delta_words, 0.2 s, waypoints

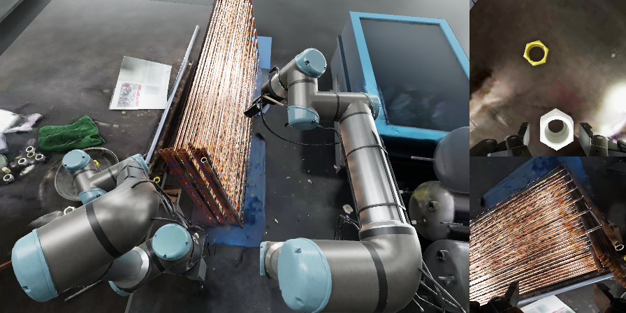R 82 677 615, -40 87 30, -60 1 -80, 87. L -492 1013 405, 0 100 1, -85 0 -52, 61. Camera 1037, 2 86 52, 100 -2 0

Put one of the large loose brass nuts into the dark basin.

R cw 1 L right 1 down 3 near 2 tipaway 0 close 61
